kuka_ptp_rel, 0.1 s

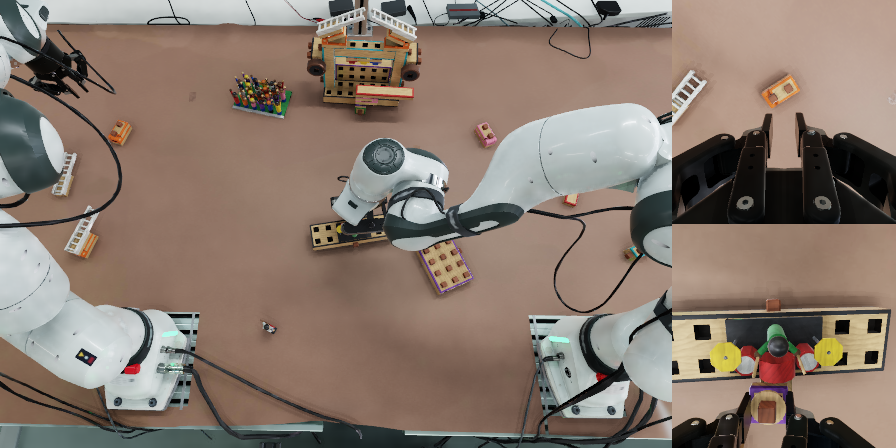R joints 38 28 22 -117 -24 150 -111, 323 21 77, 9 10 -99, -14 99 9, 31. L joints -28 19 50 -114 -21 129 -8, 583 708 210, 8 1 -100, 64 -77 5, 23. Camera -49 58 1044, 33 1 -95, 1 -100 -1

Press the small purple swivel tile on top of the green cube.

R: PTP_REL {A1 0.02, A2 0.20, A3 -0.06, A4 0.11, A5 -0.10, A6 0.02, A7 -0.21}
R: GRIP(0.0)
L: GRIP(22.7)
